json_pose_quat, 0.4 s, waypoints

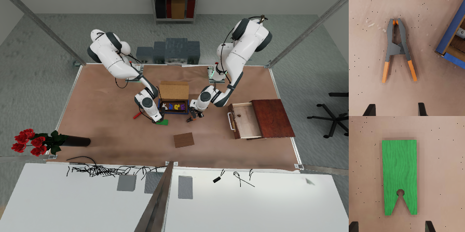R 569 -154 117, 0 0 -100, 99 -12 0, 73. L 518 237 118, -1 1 -100, -89 -46 0, 48. Camera 854 35 1063, -31 -2 -95, -2 100 -1
{"right": {"position": [0.569, -0.154, 0.117], "rotation": [0.002, 0.748, 0.664, 0.001], "gripper": 0.073}, "left": {"position": [0.518, 0.237, 0.118], "rotation": [0.003, -0.854, 0.521, 0.008], "gripper": 0.048}}

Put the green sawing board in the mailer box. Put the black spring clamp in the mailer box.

{"right": {"position": [0.577, -0.131, 0.083], "rotation": [-0.001, 0.733, 0.680, 0.002], "gripper": 0.072}, "left": {"position": [0.530, 0.219, 0.098], "rotation": [0.001, -0.864, 0.503, 0.002], "gripper": 0.047}}
